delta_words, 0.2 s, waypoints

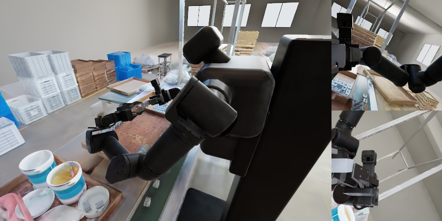R -96 405 793, -40 -20 -89, -86 42 29, 33. L -135 397 728, 69 4 72, 31 89 -34, 30. Camera 698, 0 50 87, 100 0 0

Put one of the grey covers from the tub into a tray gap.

R right 0 tipaway 0 open 1 L right 0 tipaway 0 close 30
